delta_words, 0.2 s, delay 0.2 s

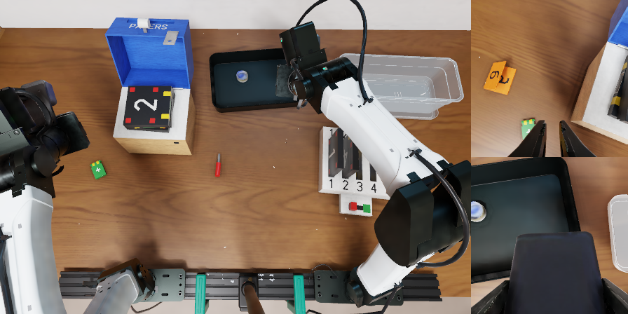R 145 617 402, 6 82 57, 100 -3 -8, 57. L -337 547 250, -19 75 63, 94 -3 33, 10. Camera 786, 0 95 32, 100 0 0

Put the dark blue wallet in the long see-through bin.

R right 44 up 25 away 15 tipaway 1 tipleft 2 close 4 L right 27 down 2 away 28 tipnear 4 cw 9 tipright 3 close 10
